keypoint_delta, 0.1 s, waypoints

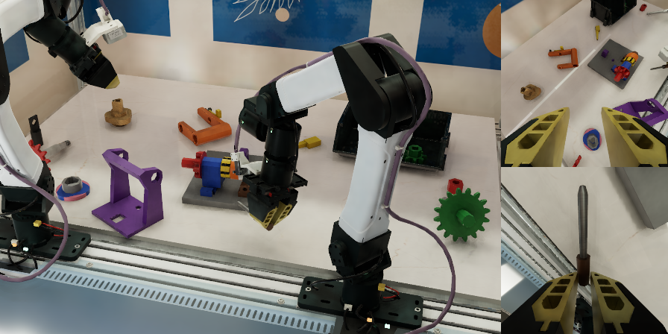R 32 702 961, -15 98 -11, 78 19 60, 15. L -280 527 1206, 60 74 30, 44 0 -90, 40. Camera 756, 0 52 85, 100 0 0

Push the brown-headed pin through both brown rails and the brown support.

R492507496472494540453492511 L500500500501500497497500505
